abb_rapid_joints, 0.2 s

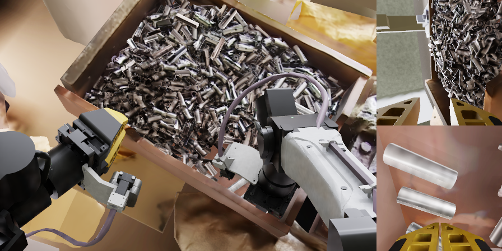R joints 20 113 66 -49 1 -54, 293 -123 -11, -9 -5 -100, 96 -27 -7, 0. L joints -12 50 15 14 14 95, 292 130 149, 84 -41 -34, -31 15 -94, 27. Camera 108 -28 702, 36 10 -93, 27 -96 0
T_ROB_R: MoveAbsJ [20.3,113.1,66.3,-49.1,1.2,-53.7], vmax, fine, tool0;
T_ROB_R: g_MoveTo 0.0;
T_ROB_L: MoveAbsJ [-12.0,50.0,14.7,14.5,13.7,95.0], vmax, fine, tool0;
T_ROB_L: g_MoveTo 26.7;

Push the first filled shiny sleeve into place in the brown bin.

T_ROB_R: MoveAbsJ [20.2,113.5,65.1,-47.9,1.2,-54.2], vmax, fine, tool0;
